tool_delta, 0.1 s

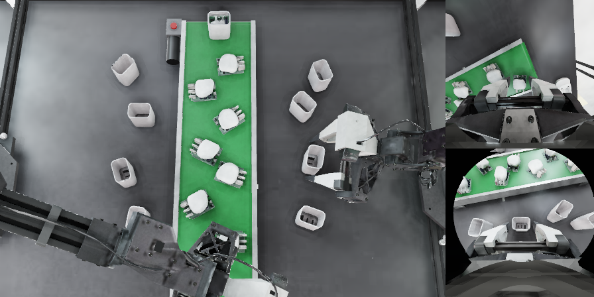R 153 785 203, -70 71 12, 17 1 98, 63. L -37 763 1, 1 100 1, -42 2 -91, 49. Camera 817, -2 96 28, 100 2 0

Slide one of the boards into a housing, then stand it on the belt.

R498500499500500500500 L500500500500500500495
